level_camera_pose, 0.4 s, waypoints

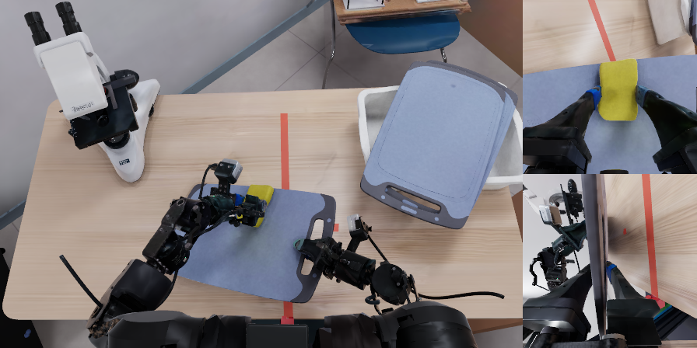R 29 852 215, -79 41 46, 39 91 -15, 7. L -69 887 322, 52 76 39, 84 -40 -36, 51. Camera 994, -5 91 40, 100 6 0
R507713304421541546539591485007 L483722331552576539584460464051

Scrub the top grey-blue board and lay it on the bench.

R507713304421541546539591485000 L498716325558574534579460453010
